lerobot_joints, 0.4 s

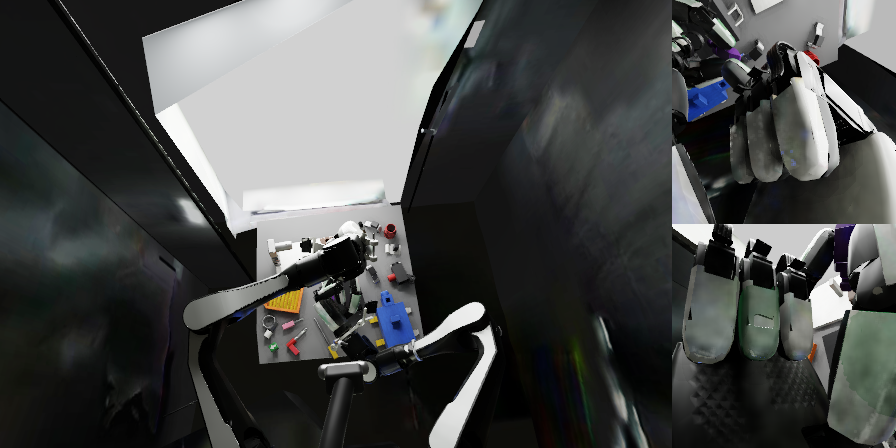R joints -44 -89 43 -141 -73 -44, 407 -18 168, 83 -32 -46, -42 -89 -14, 12, tips 48 86 67, 52 52 73, 23 78 2, 36 76 -13, 48 75 -28. L joints -21 -99 69 21 83 39, 391 8 258, -41 2 -91, 84 -37 -39, 27, tips 30 -102 65, 35 -52 70, 9 -85 -1, 27 -83 -16, 40 -82 -29. Camera 74 8 1189, 43 0 -90, -4 -100 -2
{"right_j1.pos": -43.7, "right_j2.pos": -88.8, "right_j3.pos": 42.6, "right_j4.pos": -140.8, "right_j5.pos": -73.0, "right_j6.pos": -43.5, "right_grip.pos": 13, "right_thumb_x.pos": 47.6, "right_thumb_y.pos": 86.3, "right_thumb_z.pos": 66.8, "right_index_x.pos": 52.2, "right_index_y.pos": 51.5, "right_index_z.pos": 73.4, "right_middle_x.pos": 22.7, "right_middle_y.pos": 77.7, "right_middle_z.pos": 1.6, "right_ring_x.pos": 36.1, "right_ring_y.pos": 75.7, "right_ring_z.pos": -13.4, "right_little_x.pos": 48.4, "right_little_y.pos": 74.8, "right_little_z.pos": -28.4, "left_j1.pos": -20.9, "left_j2.pos": -99.3, "left_j3.pos": 69.1, "left_j4.pos": 21.0, "left_j5.pos": 82.5, "left_j6.pos": 39.0, "left_grip.pos": 27, "left_thumb_x.pos": 30.0, "left_thumb_y.pos": -101.8, "left_thumb_z.pos": 64.6, "left_index_x.pos": 34.5, "left_index_y.pos": -52.2, "left_index_z.pos": 70.4, "left_middle_x.pos": 9.4, "left_middle_y.pos": -85.1, "left_middle_z.pos": -1.2, "left_ring_x.pos": 26.6, "left_ring_y.pos": -82.7, "left_ring_z.pos": -16.3, "left_little_x.pos": 39.6, "left_little_y.pos": -81.6, "left_little_z.pos": -28.6}

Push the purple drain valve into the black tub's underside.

{"right_j1.pos": -44.0, "right_j2.pos": -94.6, "right_j3.pos": 46.2, "right_j4.pos": -142.8, "right_j5.pos": -77.1, "right_j6.pos": -58.6, "right_grip.pos": 0, "right_thumb_x.pos": 47.6, "right_thumb_y.pos": 86.9, "right_thumb_z.pos": 67.0, "right_index_x.pos": 52.3, "right_index_y.pos": 51.2, "right_index_z.pos": 73.6, "right_middle_x.pos": 22.7, "right_middle_y.pos": 77.7, "right_middle_z.pos": 1.6, "right_ring_x.pos": 36.1, "right_ring_y.pos": 75.7, "right_ring_z.pos": -13.4, "right_little_x.pos": 48.4, "right_little_y.pos": 74.8, "right_little_z.pos": -28.4, "left_j1.pos": -20.9, "left_j2.pos": -98.8, "left_j3.pos": 68.8, "left_j4.pos": 21.5, "left_j5.pos": 82.4, "left_j6.pos": 38.5, "left_grip.pos": 24, "left_thumb_x.pos": 30.0, "left_thumb_y.pos": -102.0, "left_thumb_z.pos": 64.7, "left_index_x.pos": 34.5, "left_index_y.pos": -52.1, "left_index_z.pos": 70.5, "left_middle_x.pos": 9.4, "left_middle_y.pos": -85.1, "left_middle_z.pos": -1.2, "left_ring_x.pos": 26.6, "left_ring_y.pos": -82.7, "left_ring_z.pos": -16.3, "left_little_x.pos": 39.6, "left_little_y.pos": -81.6, "left_little_z.pos": -28.6}
